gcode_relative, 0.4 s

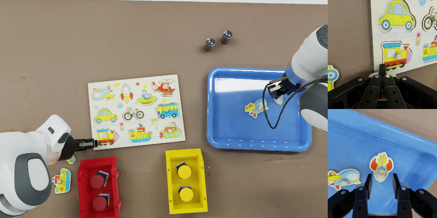R 590 -393 40, -13 -11 -99, 29 -95 7, 38. L 429 207 19, 7 -45 -89, 9 -89 45, 1. Camera 423 -11 867, 14 0 -99, 0 -100 1

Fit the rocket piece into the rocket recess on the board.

T1 G91 G1 X0.2 Y-0.2 Z-8.7 A0.0 B0.0 C0.0 S37.9
